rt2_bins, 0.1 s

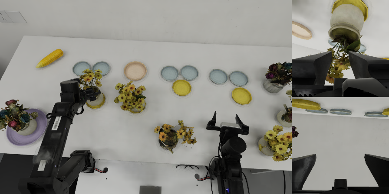R 239 -332 124, 98 -14 -12, 14 99 -7, 88. L 302 317 155, 69 2 -73, -24 95 -20, 30. Camera -87 22 889, 46 2 -89, 5 -100 0

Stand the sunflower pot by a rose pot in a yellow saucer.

0 128 128 128 128 128 128 0 128 128 124 128 128 128 255
